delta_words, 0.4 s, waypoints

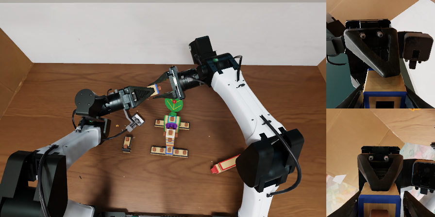R -38 464 329, -94 31 -12, 29 58 -76, 38. L -49 464 327, 95 -11 28, -8 81 58, 31. Camera 754, -2 87 49, 100 2 0

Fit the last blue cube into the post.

R away 1 tipaway 0 close 38 L right 1 down 1 near 1 tipaway 0 close 31
